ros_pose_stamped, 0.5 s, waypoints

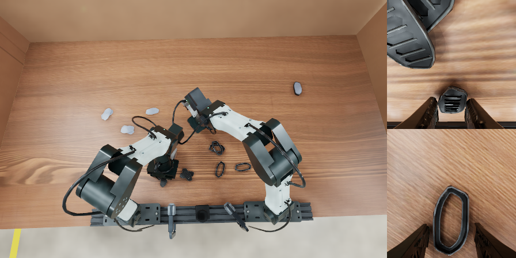R 354 5 15, 26 19 -95, 60 -80 1, 45. L 127 142 18, -39 9 -91, -21 -98 -1, 22. Camera 19 0 903, 32 3 -95, -2 -100 -4
right_pose: {position: {x: 0.3545, y: 0.0051, z: 0.0148}, orientation: {x: -0.935, y: -0.315, z: -0.157, w: 0.050}}
right_gripper: {position: 0.0446}
left_pose: {position: {x: 0.1274, y: 0.1422, z: 0.0180}, orientation: {x: -0.973, y: 0.100, z: 0.205, w: 0.026}}
left_gripper: {position: 0.0216}

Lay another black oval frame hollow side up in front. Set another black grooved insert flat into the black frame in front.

right_pose: {position: {x: 0.3436, y: -0.0041, z: 0.0336}, orientation: {x: -0.878, y: -0.293, z: -0.357, w: 0.121}}
left_pose: {position: {x: 0.2221, y: 0.1180, z: 0.0534}, orientation: {x: -0.984, y: -0.066, z: 0.164, w: -0.021}}
left_gripper: {position: 0.0173}
